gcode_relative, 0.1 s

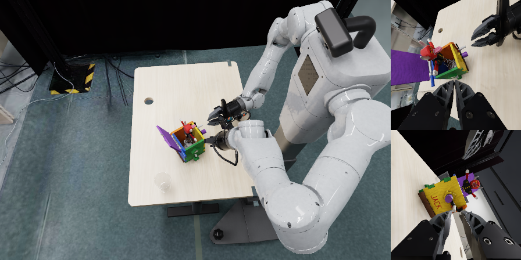R 317 -139 99, 89 46 0, 18 -34 92, 21. L 333 18 181, 43 -39 -82, -90 -13 -41, 0. Camera 428 470 1071, -4 -50 -86, -100 9 0

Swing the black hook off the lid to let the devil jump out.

T1 G91 G1 X-1.9 Y-0.7 Z0.4 A0.0 B0.0 C0.0 S21.6
